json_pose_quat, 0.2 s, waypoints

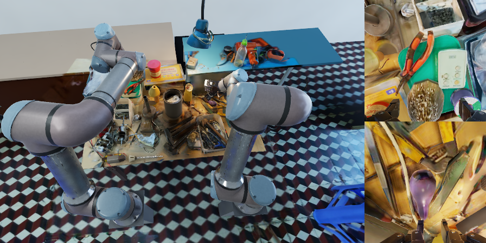R 601 -168 53, 25 48 -84, -75 65 14, 28. L 699 278 225, 24 -8 -97, 31 95 0, 87. Camera -118 30 1006, 50 -3 -86, -8 -100 -1
{"right": {"position": [0.601, -0.168, 0.053], "rotation": [0.220, -0.382, 0.880, 0.176], "gripper": 0.028}, "left": {"position": [0.699, 0.278, 0.225], "rotation": [0.126, 0.155, 0.980, -0.020], "gripper": 0.087}}

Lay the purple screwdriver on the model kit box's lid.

{"right": {"position": [0.602, -0.169, 0.044], "rotation": [0.219, -0.381, 0.881, 0.176], "gripper": 0.029}, "left": {"position": [0.683, 0.286, 0.237], "rotation": [0.112, 0.151, 0.982, -0.019], "gripper": 0.088}}
